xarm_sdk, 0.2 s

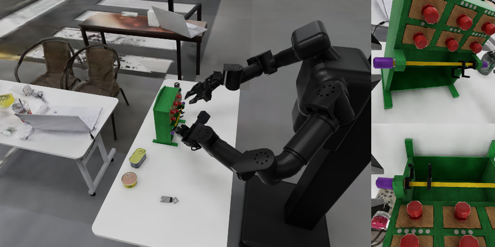R 583 -145 168, 71 12 -70, 70 3 71, 32. L 578 120 161, 60 -56 -57, -70 -3 -71, 32. Camera 330 950 1042, 17 -70 -69, -97 -24 0
right.set_servo_cartesian([582.7, -145.0, 168.4, 134.3, -3.4, 96.1])
right.set_gripper_position(252)
left.set_servo_cartesian([578.1, 120.3, 160.9, -128.6, -24.5, -114.7])
left.set_gripper_position(252)

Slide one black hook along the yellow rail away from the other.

right.set_servo_cartesian([581.5, -149.2, 165.4, 134.7, -3.1, 95.5])
right.set_gripper_position(253)
left.set_servo_cartesian([575.8, 117.8, 160.5, -128.8, -24.6, -114.9])
left.set_gripper_position(256)
